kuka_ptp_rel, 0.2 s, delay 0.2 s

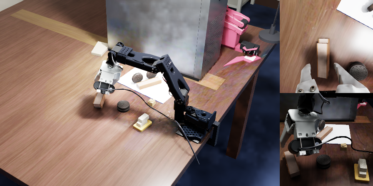R joints -13 31 -38 79 20, 296 48 71, 27 -5 -96, -87 -44 -22, 41. Camera -382 822 833, 45 -65 -62, -82 -57 0

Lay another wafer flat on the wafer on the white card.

PTP_REL {A1 -1.06, A2 2.21, A3 -2.88, A4 0.77, A5 -0.72}
GRIP(39.9)
